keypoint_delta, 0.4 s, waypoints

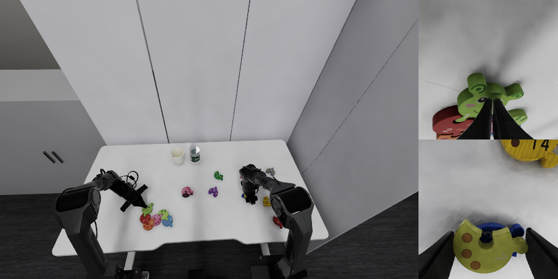R 214 851 424, 20 98 4, 14 1 -99, 61. L -303 854 369, 52 84 -16, 66 -27 71, 0. Camera 880, 1 72 69, 100 -1 0

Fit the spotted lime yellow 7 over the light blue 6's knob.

R501484495499497499497503521 L500503498498502500498502500
